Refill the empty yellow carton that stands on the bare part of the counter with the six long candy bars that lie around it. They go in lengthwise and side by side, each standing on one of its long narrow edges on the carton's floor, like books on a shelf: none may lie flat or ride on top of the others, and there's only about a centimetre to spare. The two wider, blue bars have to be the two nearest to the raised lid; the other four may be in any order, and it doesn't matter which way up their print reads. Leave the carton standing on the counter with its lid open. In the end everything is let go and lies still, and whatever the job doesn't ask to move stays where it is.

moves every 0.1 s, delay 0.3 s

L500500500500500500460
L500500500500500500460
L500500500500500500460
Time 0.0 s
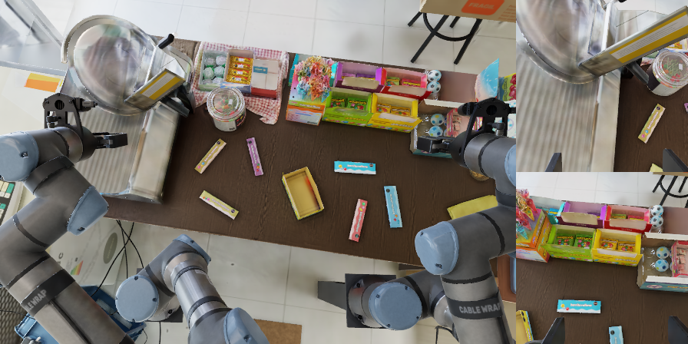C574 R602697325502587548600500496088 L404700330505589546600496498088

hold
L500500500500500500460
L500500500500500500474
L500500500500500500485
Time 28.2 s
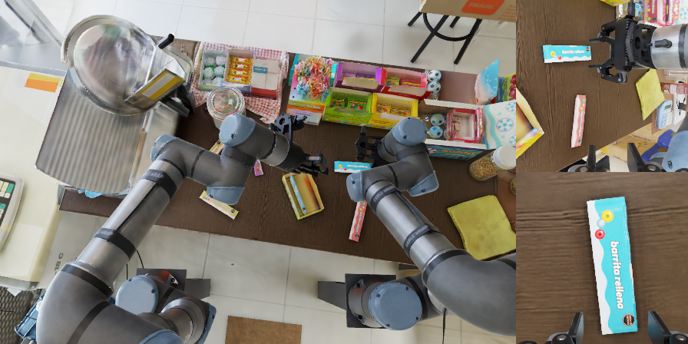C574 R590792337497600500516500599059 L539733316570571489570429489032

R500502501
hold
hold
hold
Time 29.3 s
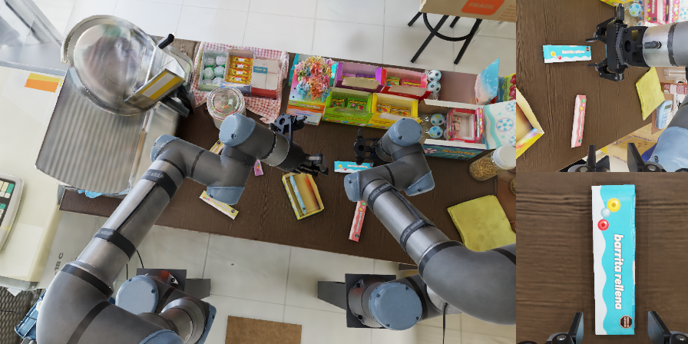C574 R591795337500600500509500600059 L539733316570571489570429489032

R496509500
R498505499500499500460
R499503499500499500460
R500501499500499500460
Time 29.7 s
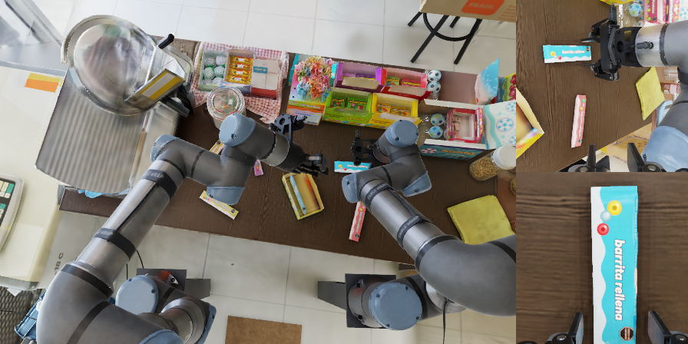C574 R590798337500600500508500600059 L539733316570571489570429489032

hold
R500499500500500500460
R500498500500500500462
R500478499500501500462
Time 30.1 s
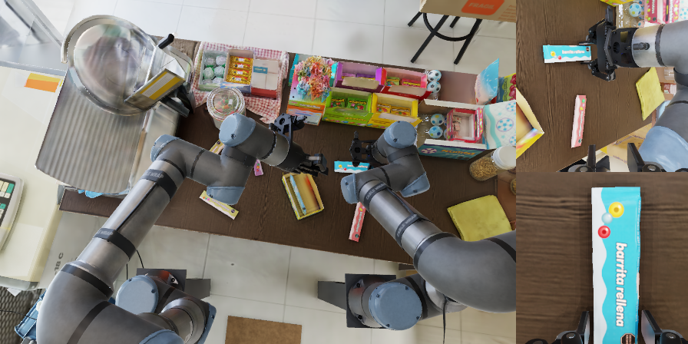C574 R589799337500600500507500600039 L539733316570571489570429489032

R500458499500501500462
R493444495498507503490
R487436491496513505490
R481443485493520508490
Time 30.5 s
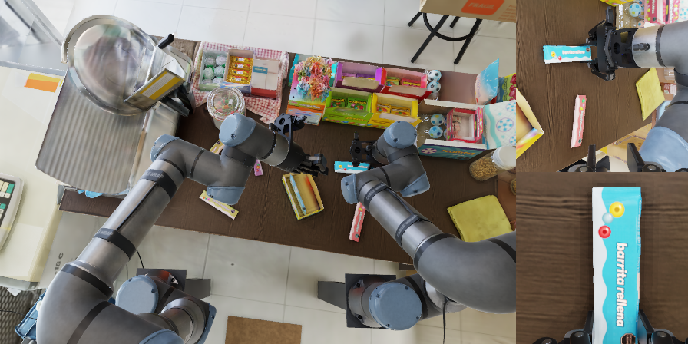C574 R589798337500600500507500600039 L539733316570571489570429489032

R476451482492525510490
R474459480491527512490
R472465479490529513490
R472468478490530513490
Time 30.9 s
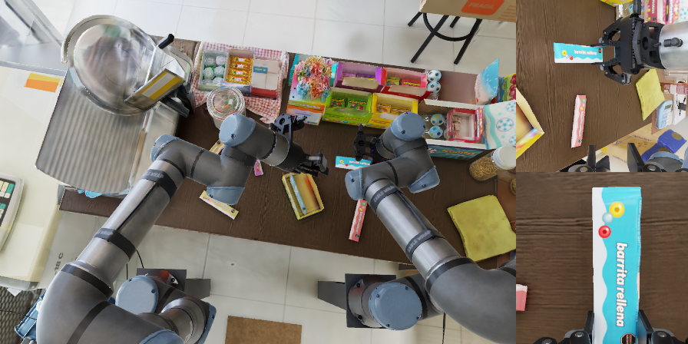C574 R587785335496600497516504599039 L539733316570571489570429489032

R472469478489530513490
R472470478489530513490
R471470478490530513490
R471471479490530513490
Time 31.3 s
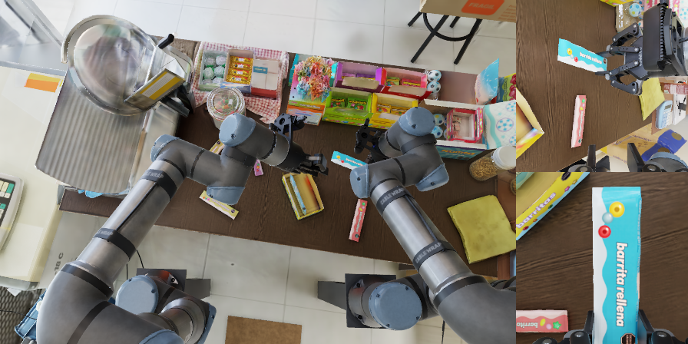C574 R580776330484598491537514592039 L539733316570571489570429489032

R471471478490530513490
R472472478489530513490
R472472478489530513490
R472472478489530513490
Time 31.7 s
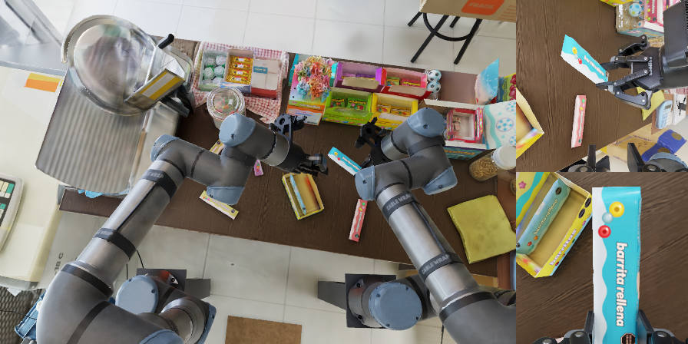C574 R572769325471595488556527578039 L539733316570571489570429489032

R472471478489530513490
R471471478490530513490
R471471478490530513490
R471471478490530513490
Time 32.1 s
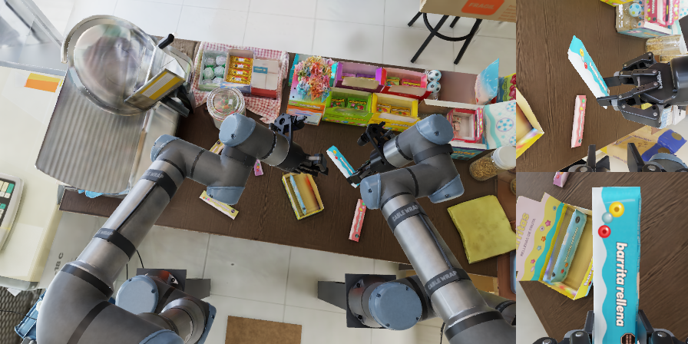C574 R565762319458590489570540559039 L539733316570571489570429489032

R471472478489530514490
R471472479489530514490
R471472479489530514490
R471472479489530513490
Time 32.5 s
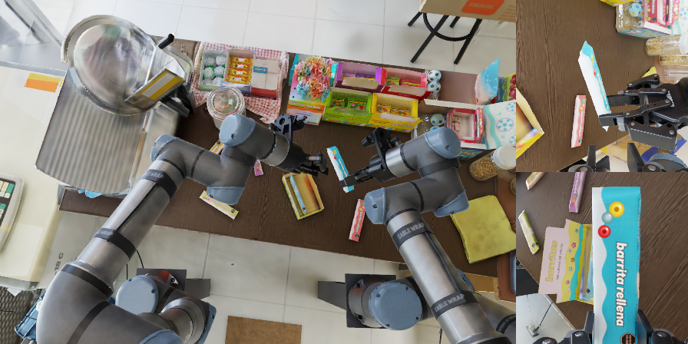C574 R557755313445583495578553533039 L539733316570571489570429489032

R471471478490530513490
R469468482491526512490
R466465485492523510490
R468466491494516508490
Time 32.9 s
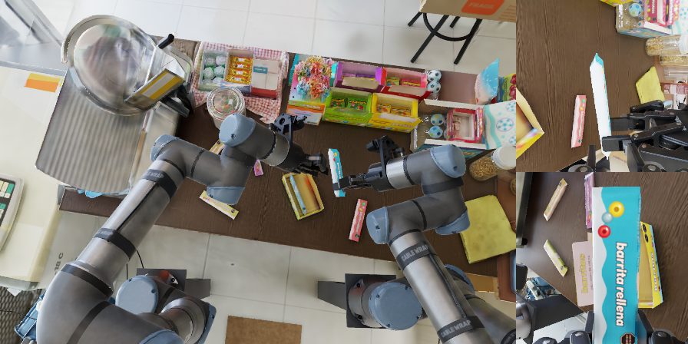C574 R551749309437577501577563511039 L539733316570571489570429489032

R470469496496510505490
R479477499498505503490
R486485500
R492490501
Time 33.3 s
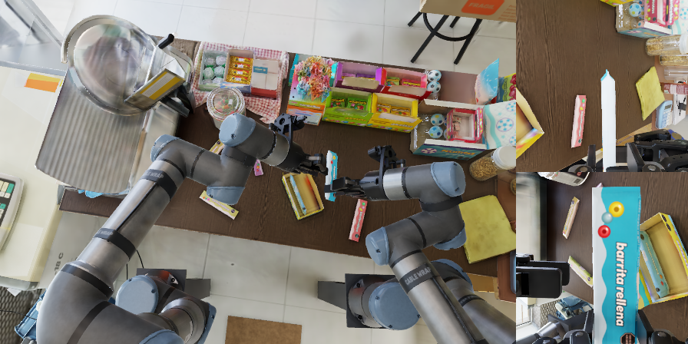C574 R543741305431572509572569492039 L539733316570571489570429489032

R496494501
R499496501
R500497501
R500498501
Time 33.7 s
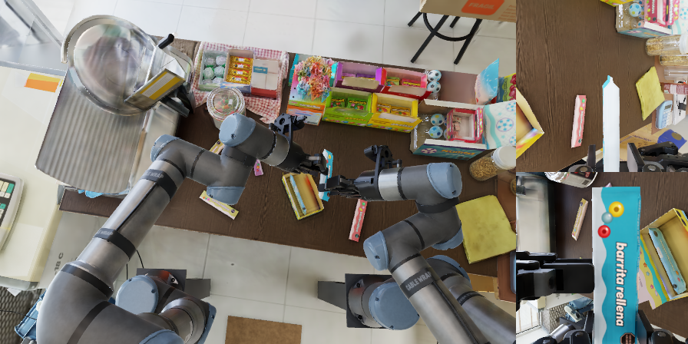C574 R539738305430571510570571489039 L539733316570571489570429489032

hold
hold
hold
hold
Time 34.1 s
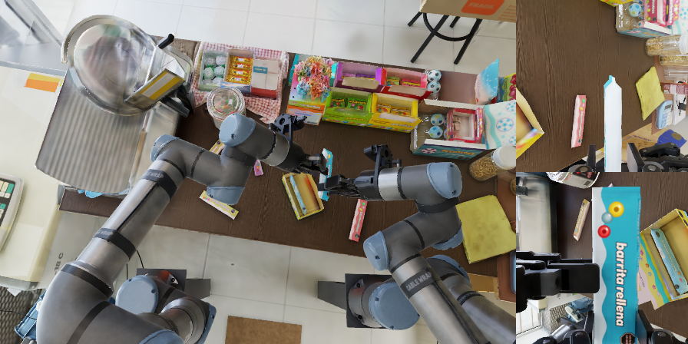C574 R539737305430571510570571489039 L539733316570571489570429489032

L500500500500500500468
L500500500500500500468
L500500500500500500468
hold
L500500500500500500482
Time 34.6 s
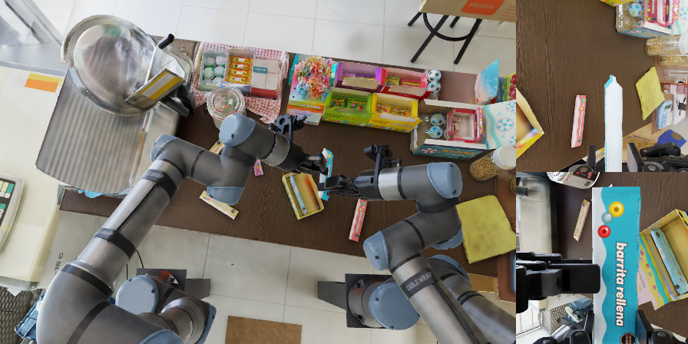C574 R539737305430571510570571489039 L539733316570571489570429489032

L500500500500500500486
L500500500500500500487
L500500500500500500487
hold
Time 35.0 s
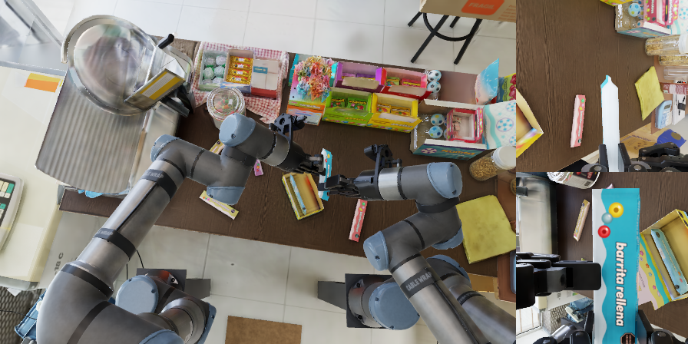C574 R539737305430571510570571489039 L539733316570570489570429489013

hold
R501500500500500500521
R501499500500500500521
R501499500500500500521
R502498500500500500521
R507491499500500500519
R512484498
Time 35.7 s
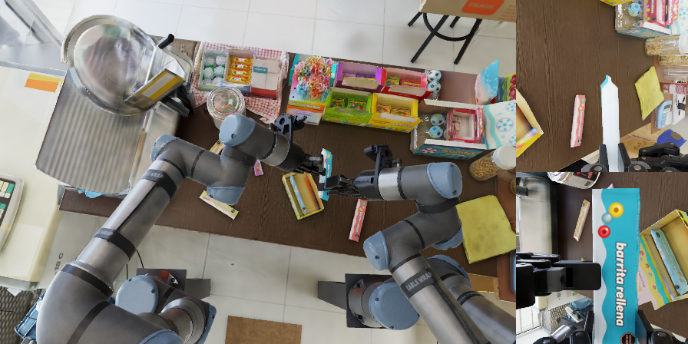C574 R539737305430571510570571490039 L539733316570570489570429489013

R522472496
R530462495
R537453494
R542446493
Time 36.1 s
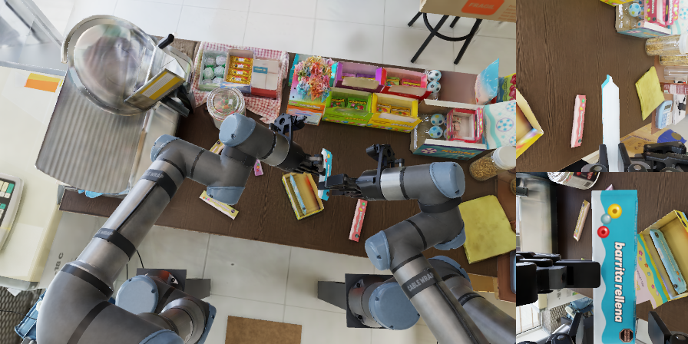C574 R541735305430571510570571490059 L539733316570571489570429489013

R545442492
R547440492
R536454493
R524468495
